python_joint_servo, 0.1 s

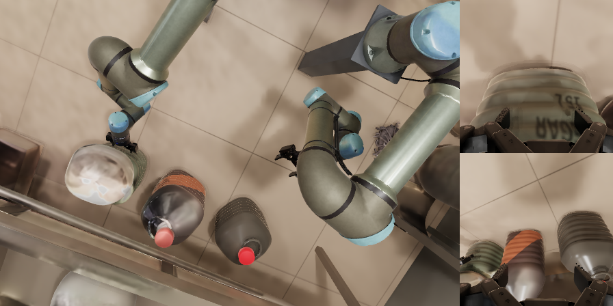R joints 256 -6 127 -255 -99 9, -479 -282 458, -62 30 -72, -43 -90 0, 87. L joints 250 29 37 -191 -79 -16, -774 381 140, -58 -1 -82, 1 -100 1, 87. Camera -314 85 1531, -18 -14 -97, 43 -90 5
right.servo_j([4.463, -0.108, 2.224, -4.446, -1.721, 0.159])
right.gripper.move(0.087)
left.servo_j([4.369, 0.510, 0.649, -3.325, -1.375, -0.275])
left.gripper.move(0.087)

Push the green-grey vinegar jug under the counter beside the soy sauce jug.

right.gripper.move(0.088)
left.servo_j([4.381, 0.507, 0.640, -3.342, -1.405, -0.236])
